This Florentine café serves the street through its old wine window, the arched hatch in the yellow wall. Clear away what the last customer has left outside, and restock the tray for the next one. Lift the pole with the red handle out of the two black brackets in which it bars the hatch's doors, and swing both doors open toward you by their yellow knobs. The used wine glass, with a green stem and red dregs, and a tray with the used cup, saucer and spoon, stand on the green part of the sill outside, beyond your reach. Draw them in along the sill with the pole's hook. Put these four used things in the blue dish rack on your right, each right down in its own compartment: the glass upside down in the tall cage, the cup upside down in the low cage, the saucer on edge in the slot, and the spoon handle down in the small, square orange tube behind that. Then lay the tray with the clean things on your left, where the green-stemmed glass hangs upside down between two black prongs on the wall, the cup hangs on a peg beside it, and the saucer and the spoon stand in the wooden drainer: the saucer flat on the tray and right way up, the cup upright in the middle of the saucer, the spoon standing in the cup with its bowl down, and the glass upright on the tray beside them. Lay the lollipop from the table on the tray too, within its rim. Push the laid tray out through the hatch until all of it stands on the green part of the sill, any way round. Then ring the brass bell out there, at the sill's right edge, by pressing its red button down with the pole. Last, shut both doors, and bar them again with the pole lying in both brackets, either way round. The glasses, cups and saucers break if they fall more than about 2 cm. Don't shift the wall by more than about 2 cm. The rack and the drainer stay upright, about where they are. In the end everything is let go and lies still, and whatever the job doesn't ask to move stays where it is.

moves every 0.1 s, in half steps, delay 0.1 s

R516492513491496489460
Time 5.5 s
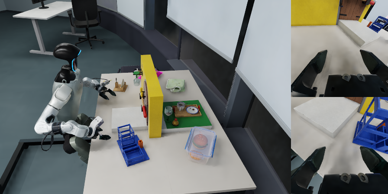C534 R442713470561561550565497424083e369682449 L439715564581533451457477413084e356694577

R530484524483492475460
R541476535477488466460
R543474539476486462479
R543474539476486462491
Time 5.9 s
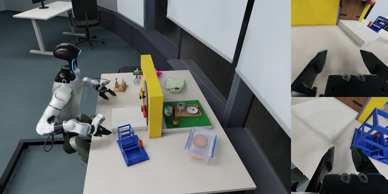C534 R448711474568557547567478429031e371684449 L439715564581533451457477413084e356694577

R541474538474486463500
R541474541474486463500
R541474541474484463500
R541474541474484463500
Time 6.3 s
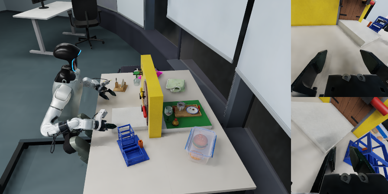C534 R456706481576548545565454439030e376686449 L439715564581533451457477413084e356694577

R541474538474486463500
R540476536474488463500
R540476536474486463500
R541476538474486463500
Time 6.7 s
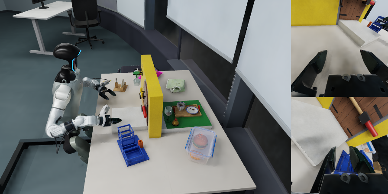C534 R463702487581537545557433452030e383688449 L439715564581533451457477413084e356694577

R541476538474486463500
R540476539474486463500
R539476538473486465500
R539474538474486463500
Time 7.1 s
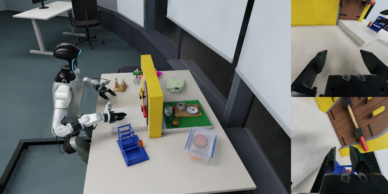C534 R471697493584527547545417467030e391689450 L439715564581533451457477413084e356694577

R540474536473488462500
R541474538473488462500
R541472538473488462500
R537474536477486466500
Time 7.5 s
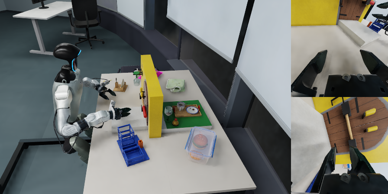C534 R478693500585516550527405484030e399689451 L439715564581533451457477413084e356694577

R533478532480488469500
R527480527484490473500
R517484520490494482500
R514484517493496485500
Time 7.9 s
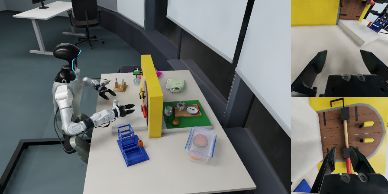C534 R483691504584510553514401495030e405688453 L439715564581533451457477413084e356694577

R513480515494496486500
R516478515493494485500
R514478514493494485500
R516480513493496485500
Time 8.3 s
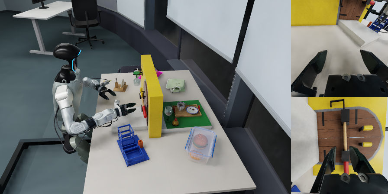C534 R484690506583507555509400499030e408688454 L439715564581533451457477413084e356694577

R516480513494496486500
R513480513496496487500
R509482511499496490500
R504484507500498492500
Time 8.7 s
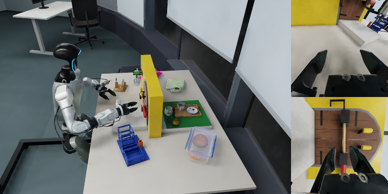C534 R486690507583505556504400503030e410688455 L439715564581533451457477413084e356694577

R504482504500498494500
R504482504
R504482504
R504486501
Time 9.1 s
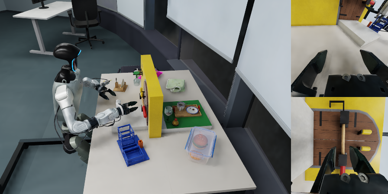C534 R486688508582504557502400503030e410687455 L439715564581533451457477413084e356694577

R503492500
R501494499
hold
hold
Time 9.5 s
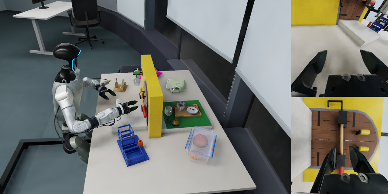C534 R487687508582503557501400503030e412687456 L439715564581533451457477413084e356694577

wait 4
R518502513501502499500
R534504525
R541510529503504500500
R536516524
R527514518
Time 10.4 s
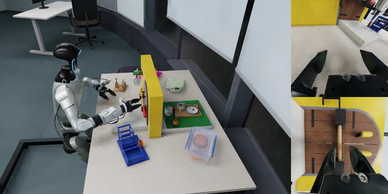C534 R492687512583501556500400501030e416688460 L439715564581533451457477413084e356694577

R523510514
R511508511500500500470
R504506507500500500470
R499504507500498500484
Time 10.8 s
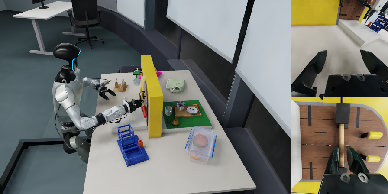C534 R496688513584502555501400502011e418687462 L439715564581533451457477413084e356694577

R499502507500498500490
R499502507500498500490
R500500506501500499490
R499500504
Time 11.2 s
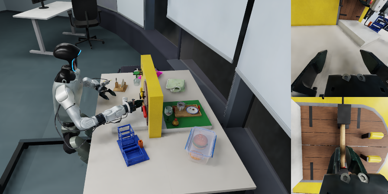C534 R495688514583501555501400501011e418688463 L439715564581533451457477413084e356694577

hold
R500486500
R500470500
R500456500
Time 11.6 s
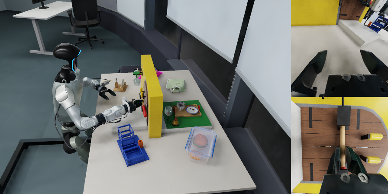C534 R495687515583502556501400502011e419687463 L439715564581533451457477413084e356694577

R503448494
R501464496
R501480496
R501490496
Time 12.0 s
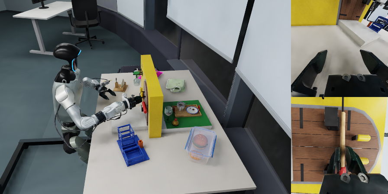C534 R495681515583502556500400502011e419686462 L439715564581533451457477413084e356694577

R503492494
R501492496
R503494494
R501496496
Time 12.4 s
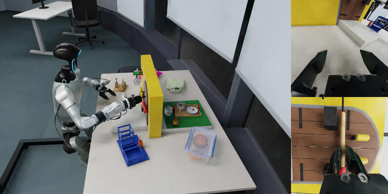C534 R495681515583501556500400502011e419686462 L439715564581533451457477413084e356694577

hold
hold
hold
hold
R484498499 L518482484501500499460
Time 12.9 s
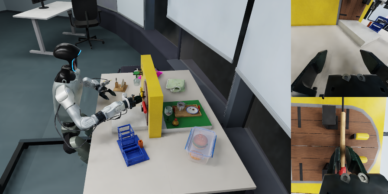C534 R495681514583501555500400502011e419686462 L439715564581533451457477413084e357694577

R469500497 L535464470503502494460
R462500496 L543454459504504493460
R473500499 L529466467501504496477
R475498497 L521474473499502499489
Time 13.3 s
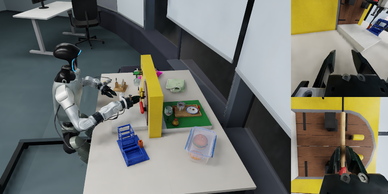C534 R490680514583501556501400500011e416687460 L446709559582532452455482412031e362696578

R473502496497500500490 L521476476499502499500
R470504496 L522474474
R475502497 L517478477501502499500
R480504497 L513484482
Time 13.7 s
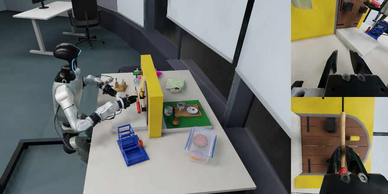C534 R486680514583501556501400500011e413688458 L450706556582531452455482412029e366698579

R484504496 L510486484
R486506497496500501490 L510486484500504497500
R486506497 L510486484
R486506497 L510486484
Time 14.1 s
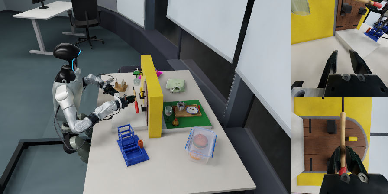C534 R483680513582502557501400501011e412688457 L451704554582531452455484412029e369698580

R487506496 L508486486e514496514
R491506497 L504490490e507494513
R496506499 L501494490
R499508499 L501492493
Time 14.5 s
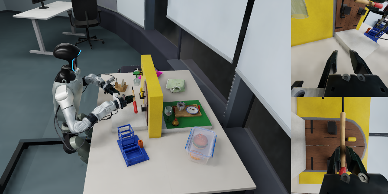C534 R482679513582502557501400501011e411689456 L452703553582531452454484413029e371698581

R499508499 L503494494
R499508499 L501494496
R499508499 L501494496
R499506499 L501494496
